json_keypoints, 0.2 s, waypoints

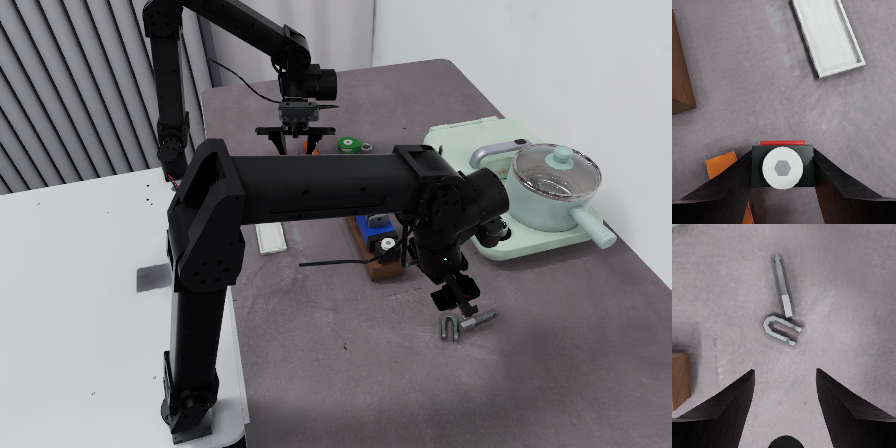R 402 -266 120, 26 -1 -97, -1 -100 1, 45. L 266 179 56, -14 -48 -87, -95 30 -1, 40. Camera 136 -619 687, 19 68 -71, 96 -27 -1
{"right": {"points": [370.8, -264.6, 235.7, 402.0, -233.2, 119.5, 401.4, -298.4, 120.0]}, "left": {"points": [283.2, 236.5, 160.1, 237.8, 188.0, 55.8, 294.8, 169.9, 56.6]}}

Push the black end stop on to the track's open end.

{"right": {"points": [370.7, -264.5, 235.6, 402.1, -233.6, 119.4, 401.5, -298.0, 120.0]}, "left": {"points": [329.3, 231.4, 172.8, 297.3, 175.4, 68.7, 345.3, 168.6, 68.9]}}
